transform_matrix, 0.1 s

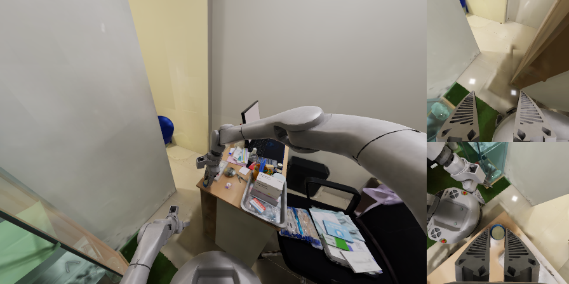R 543 59 23, -2 21 -98, 94 32 5, 42. L 416 237 -217, 46 1 -89, 0 -100 -2, 119. Base. Camera 49 24 642, 84 0 -54, 0 -100 1
right matrix: -0.327 0.945 -0.021 0.543 0.922 0.324 0.214 0.059 0.209 0.051 -0.977 0.023; gripper: 0.042
left matrix: 0.886 0.000 0.464 0.416 -0.007 -1.000 0.014 0.237 0.464 -0.015 -0.885 -0.217; gripper: 0.119
base: 0.000 0.000 0.000

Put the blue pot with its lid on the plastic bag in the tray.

right matrix: -0.328 0.945 -0.022 0.543 0.921 0.325 0.214 0.059 0.209 0.050 -0.977 0.023; gripper: 0.036
left matrix: 0.886 0.001 0.465 0.416 -0.007 -1.000 0.014 0.237 0.464 -0.015 -0.885 -0.217
